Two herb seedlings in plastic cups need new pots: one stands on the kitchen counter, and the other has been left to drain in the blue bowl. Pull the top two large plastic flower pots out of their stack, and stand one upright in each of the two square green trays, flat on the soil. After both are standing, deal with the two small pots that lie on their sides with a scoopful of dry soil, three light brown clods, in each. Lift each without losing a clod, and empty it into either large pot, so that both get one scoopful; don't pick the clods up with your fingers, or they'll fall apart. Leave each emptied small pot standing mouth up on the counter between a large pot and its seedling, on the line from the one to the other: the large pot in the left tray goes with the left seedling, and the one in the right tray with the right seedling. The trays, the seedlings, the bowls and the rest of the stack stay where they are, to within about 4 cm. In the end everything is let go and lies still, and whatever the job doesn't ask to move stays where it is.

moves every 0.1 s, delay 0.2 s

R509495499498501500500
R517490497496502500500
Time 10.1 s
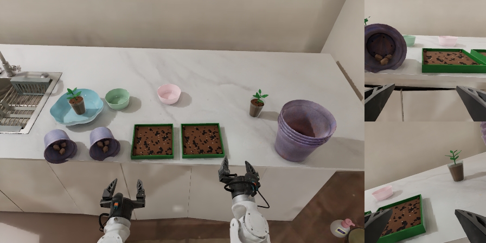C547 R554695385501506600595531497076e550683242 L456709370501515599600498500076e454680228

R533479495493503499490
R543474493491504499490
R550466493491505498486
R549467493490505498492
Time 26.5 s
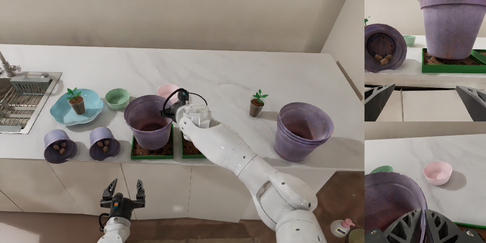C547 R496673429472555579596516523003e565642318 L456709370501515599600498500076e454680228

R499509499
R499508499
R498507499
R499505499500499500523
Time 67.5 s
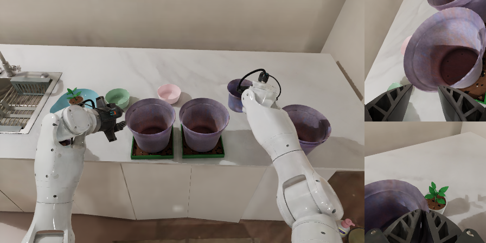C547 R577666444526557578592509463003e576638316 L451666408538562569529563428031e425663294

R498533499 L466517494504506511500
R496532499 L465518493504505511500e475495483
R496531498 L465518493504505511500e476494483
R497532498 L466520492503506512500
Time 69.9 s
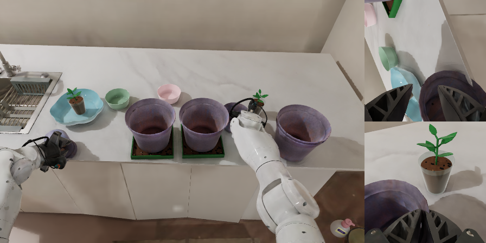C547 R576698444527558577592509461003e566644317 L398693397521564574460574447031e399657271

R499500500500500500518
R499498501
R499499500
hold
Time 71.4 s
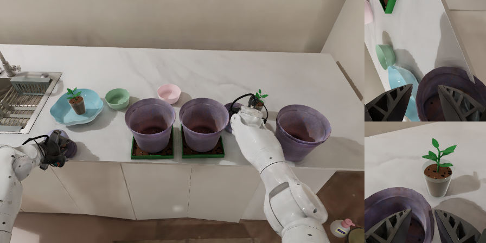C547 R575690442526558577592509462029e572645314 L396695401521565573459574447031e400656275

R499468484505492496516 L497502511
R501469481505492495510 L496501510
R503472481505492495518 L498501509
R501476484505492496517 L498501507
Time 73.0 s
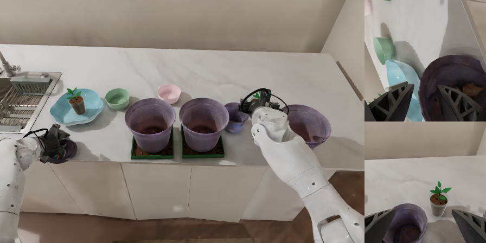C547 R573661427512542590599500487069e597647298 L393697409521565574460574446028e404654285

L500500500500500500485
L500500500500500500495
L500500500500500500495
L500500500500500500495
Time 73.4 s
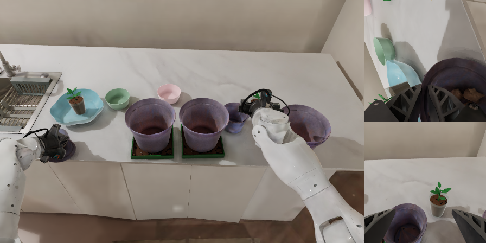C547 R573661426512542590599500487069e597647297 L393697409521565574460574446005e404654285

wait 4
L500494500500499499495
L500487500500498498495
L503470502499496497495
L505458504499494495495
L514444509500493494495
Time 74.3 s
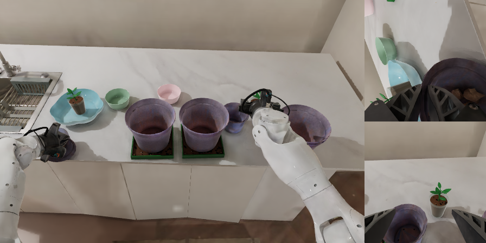C547 R573661426512542590599500487069e597647297 L394694408521566573462574444005e404653285

L520442511499492493495
L524445512500494493495
L520452511500495494495
L510472507500497497495
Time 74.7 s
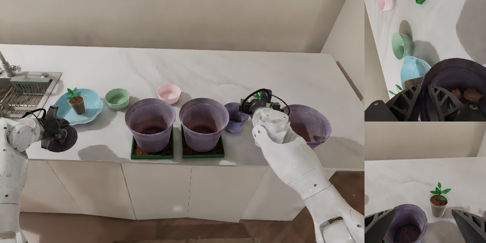C547 R573661426512542590599500487069e597647297 L399675411519566572475575438005e404651288

L504487504
hold
hold
hold
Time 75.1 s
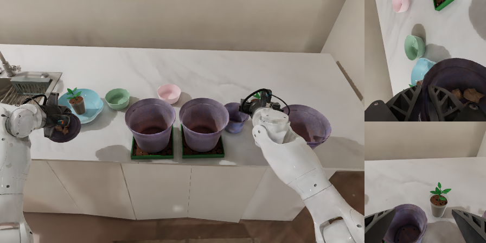C547 R573661426512542590599500487069e597647297 L403666413519566573480575437005e406649293

L507496502
L514492505
L525485508
L529482510501500500495
L529481510
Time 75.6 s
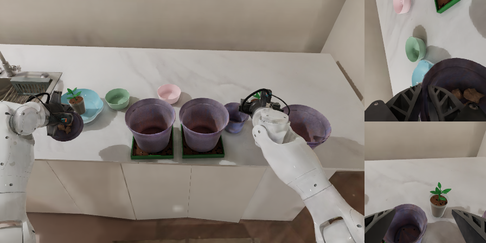C547 R573661426512542590599500487069e597647297 L407664414518566573481575437005e408649294

L529482510
L530481510502500500495
L533480511
L521487507
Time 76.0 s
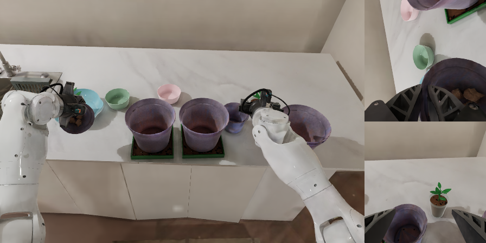C547 R573661426512542590599500487069e597647297 L418658418518565573481576437005e412648299

L521487507
L525485508e506490510
L534481511e509488513
L520487508501501500495
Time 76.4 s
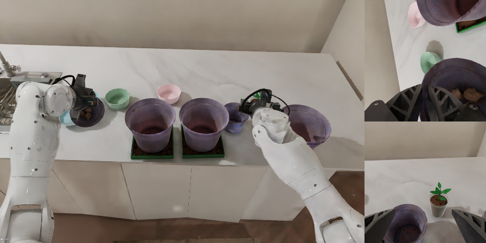C547 R573661426512542590599500487069e597647297 L428652422518565574482576438005e416646303

L521491509
L525493513
L535489515
L520492510
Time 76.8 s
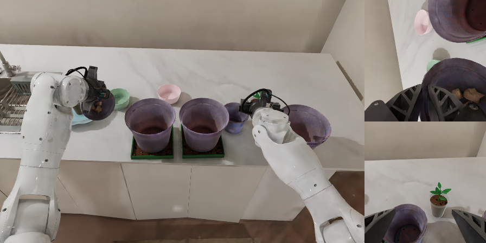C547 R573661426512542590599500487069e597647297 L438647426519564574481576438005e419643308

L520496511502500500495
L525499515
L535500517501502500495
L520498511
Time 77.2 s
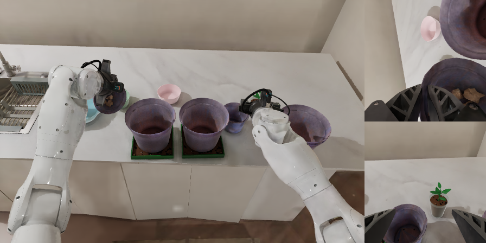C547 R573661426512542590599500487069e597647297 L448645431519563575481577439005e426640312

L520499508502502503495
L528500510503503505495
L535501509503505504495
L533501506505506506495
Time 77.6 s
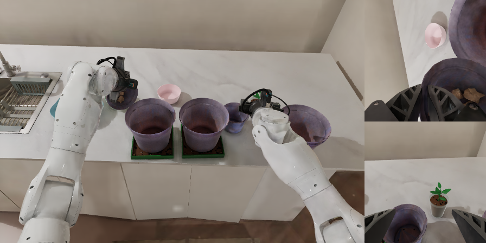C547 R573661426512542590599500487069e597647297 L458645436519562576478578442005e432638315

L533502503507507509495
L531503500506507508495
L526504496508507508495
L523504494512507509495
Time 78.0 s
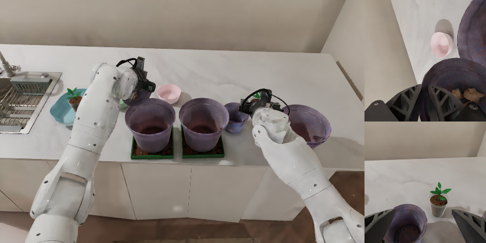C547 R573661426512542590599500487069e597647297 L471645438520558579466579450005e437638317

L519508489514507509495
L512509486514506508495
L508509484515506508495
L509509484515506508495e479518482
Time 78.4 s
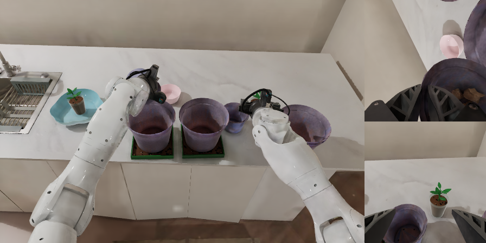C547 R573661426512542590599500487069e597647297 L479646436521546586452582468005e435645313

L508511485514505508495e481515483
L507510486514504508495
L507510487513503507495
L506511487513502506495
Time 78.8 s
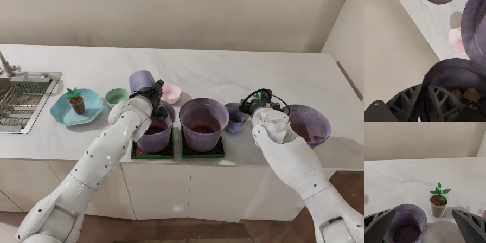C547 R573661426512542590599500487069e597647297 L482648431522529593441580489005e427652306

L505511488513502506495
L505513488512502506495
L504512489512501506495
L504510490511501505495
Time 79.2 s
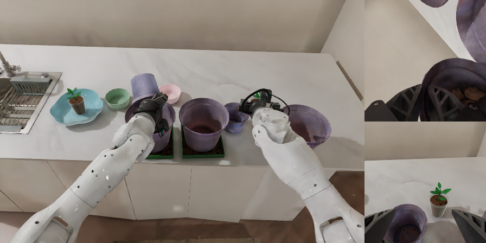C547 R573661426512542590599500487069e597647297 L484651426523512597434575506005e424657300

L502509493507501503495
L500508495505501503495
L500507495506500503495
L501507494507500503495
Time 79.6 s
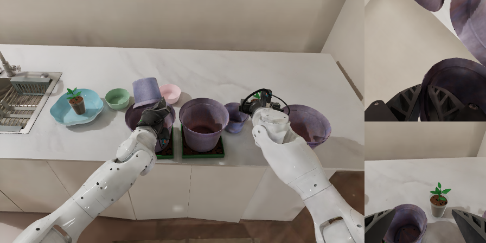C547 R573661426512542590599500487069e597647297 L486654423524500597429569517005e423660297

L502508495505500503495
L501507496504501503495
L501505496505501502495
L500505497503500502495
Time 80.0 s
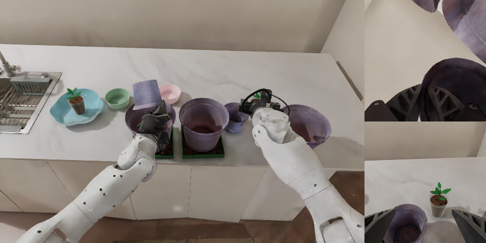C547 R573661426512542590599500487069e597647297 L486655421524492597427564523005e423661295

L500505499
hold
hold
hold
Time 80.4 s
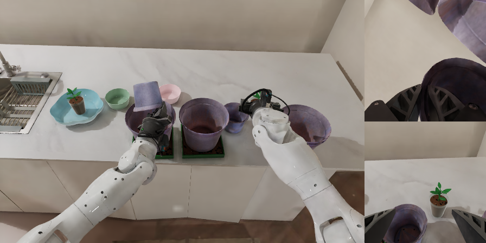C547 R573661426512542590599500487069e597647297 L487657420525490596425561526005e423662294

L496497501499499496495
L493494502498498493495
L488488504496496488495
L484484505494495484495
L482480505495494482495
L481479505495494481495
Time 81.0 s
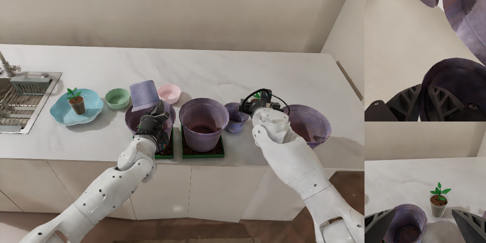C547 R573661426512542590599500487069e597647297 L483654421520492598433571520005e423662294

L481481505494494481495
L480481505494494482495
L479483506495494482495
L477484507495494481495
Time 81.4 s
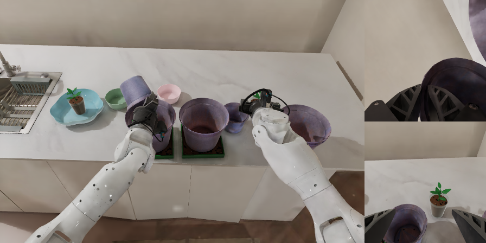C547 R573661426512542590599500487069e597647297 L476648423510497599453588508005e425663294

L475487507494494481495
L474488507494494482495
L473490508495493482495
L471491508495493482495
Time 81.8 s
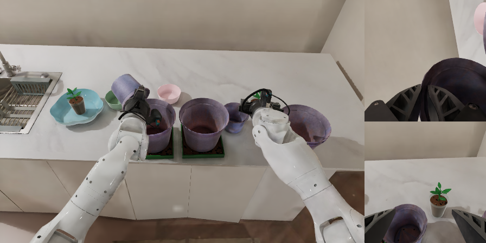C547 R573661426512542590599500487069e597647297 L467643426502504600477597496005e428664296

L471494508494494481495
L470494509494493481495
L472496508495493482495
L474497508496493482495
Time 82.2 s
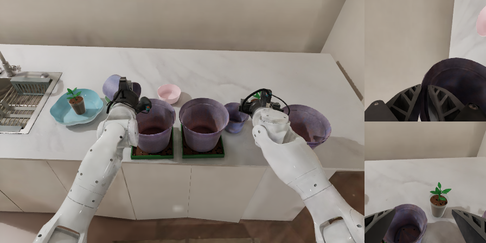C547 R573661426512542590599500487069e597647297 L456641429495513599504599487005e431663298

L476501507496492482495
L477502507497491482495
L480505506497490482495
L481507505498490482495
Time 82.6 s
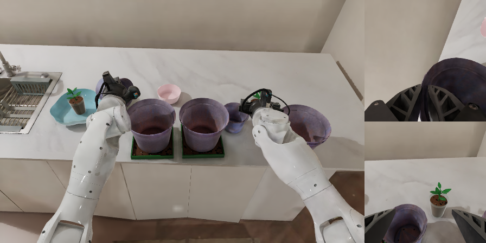C547 R573661426512542590599500487069e597647297 L447641432489521597531594483005e435662300

L484509505499490482495
L483512504499489482495
L486514503499489483495
L487515503499489483495
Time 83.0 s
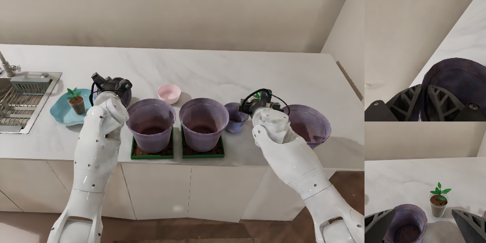C547 R573661426512542590599500487069e597647297 L440645433482527594556582487005e442662302

L488516503499488483495
L487515503499488483495e530495505
L488516504499489483495e530492506
L487516503500488482495
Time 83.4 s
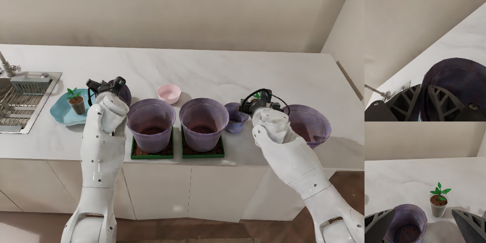C547 R573661426512542590599500487069e597647297 L435651434474533591575566497005e451661304

L487516503499488482495
L488516503499488482495
L488515503499488483495
L489517503499489483495
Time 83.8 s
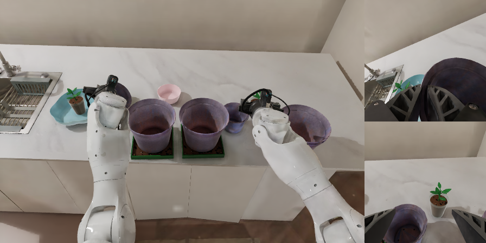C547 R573661426512542590599500487069e597647297 L430657436468541586588546511005e460657307

L488516503500489483495
L488516503500488483495
L489516503499488482495
L490516503499489482495
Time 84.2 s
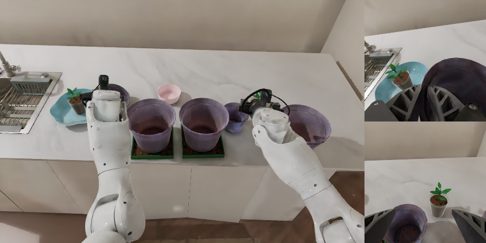C547 R573661426512542590599500487069e597647297 L426664437465549580593525526005e465650311

L491522503500489482495
L493529502499490482495
L497536500499492485495
L497536500499494488495
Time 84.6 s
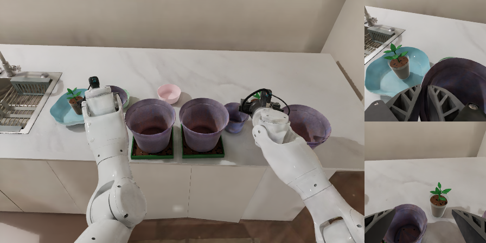C547 R573661426512542590599500487069e597647297 L422672438466558574591501541005e466643315

L500534499499496491495
L500529499499497493495
L501526498500497494495
L500524498500498494495
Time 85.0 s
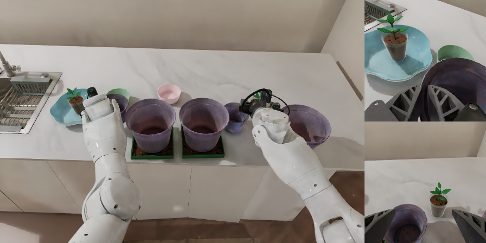C547 R573661426512542590599500487069e597647297 L422685438470563571587488547005e463641316

L499521498499498495495
L498513499
L499509500
L499508500
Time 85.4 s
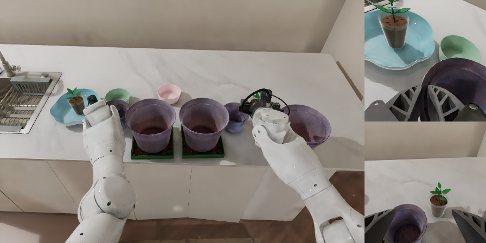C547 R573661426512542590599500487069e597647297 L422693438473566570585482550005e461641316

L498509499
L499509499
L498509499
L498509499
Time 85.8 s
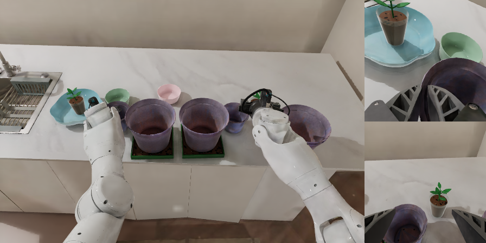C547 R573661426512542590599500487069e597647297 L423696438473566570585482550005e459641317

L498508499
L499507499
L499504499500500500521
L498502499500500500521
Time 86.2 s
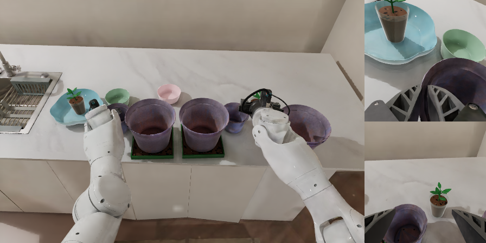C547 R573661426512542590599500487069e597647297 L423699438473566570585482550005e458641317

L498501499500500500516
L498501499
L498501499
hold
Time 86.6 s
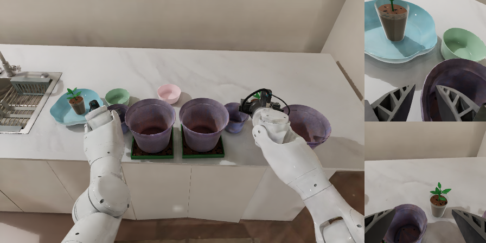C547 R573661426512542590599500487069e597647297 L422699438473566570585482550025e458642317

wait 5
L501491498
L501481497
L502464494502501501505
L501453491503502502505
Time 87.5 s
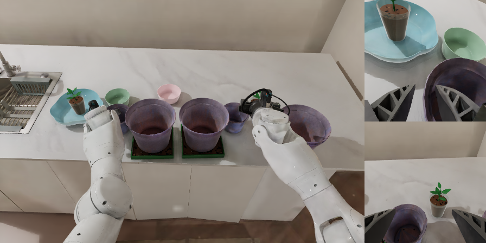C547 R573661426512542590599500487069e597647297 L423698437473566570585482549025e460643316

L501452486506506506515
L500456482508510510513
L500465478508511511519
L500468478509512511513
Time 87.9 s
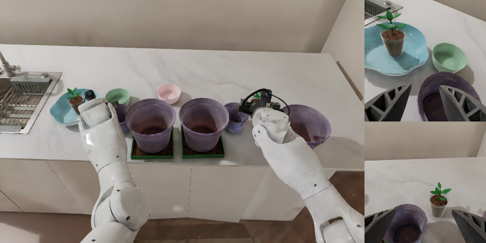C547 R573661426512542590599500487069e597647297 L424680433476561575589484542038e468648311

L501470479509512511518e486536474
L499471479508511511512e480532476
L500478484506509509511
L500485489504506506506
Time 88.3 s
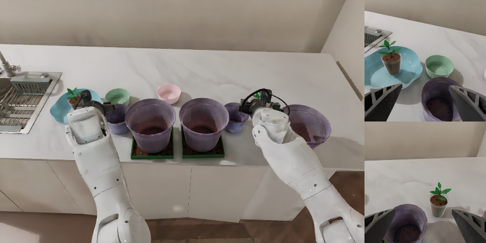C547 R573661426512542590599500487069e597647297 L425667425482548586597493524061e468661302

L500493494502503503500
L499497498
hold
hold
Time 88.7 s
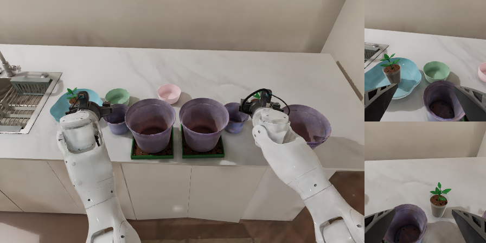C547 R573661426512542590599500487069e597647297 L425661421486542589599499516069e463666297

hold
hold
hold
hold
